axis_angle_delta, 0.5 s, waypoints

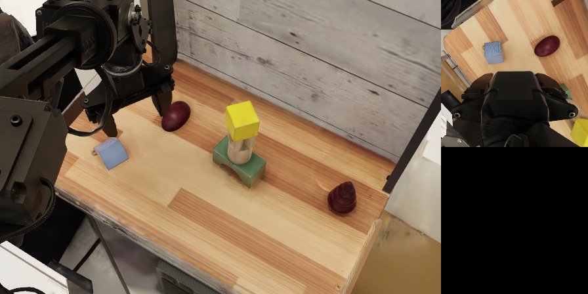R 257 109 93, 2 2 -100, 85 -53 1, 51. Camera 8 -148 603, 44 26 -86, 51 -86 0

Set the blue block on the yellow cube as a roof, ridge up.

position: -1.9 3.8 -5.0; rotation: -0.06 0.09 0.99 4.3; gripper: 5.2
